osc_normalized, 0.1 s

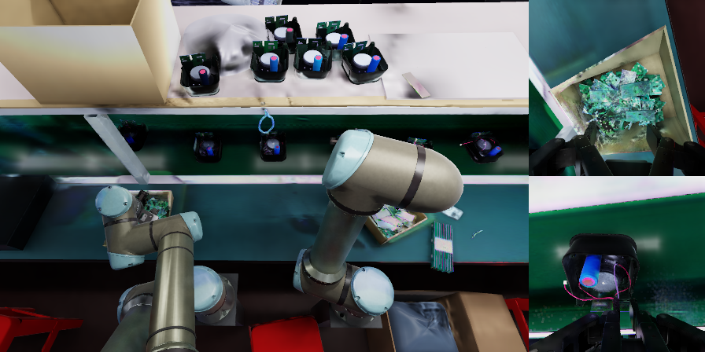R 581 -253 95, 60 -6 -80, 10 100 0, 15. L 241 483 144, 27 25 -93, -90 41 -15, 67. Camera -126 37 1038, 50 2 -86, 2 -100 -2

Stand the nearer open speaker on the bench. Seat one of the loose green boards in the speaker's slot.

[-0.007, -0.038, 0.000, 0.000, 0.000, 0.000, 0.64, -0.005, 0.012, -0.013, 0.002, 0.009, 0.024, -0.51]
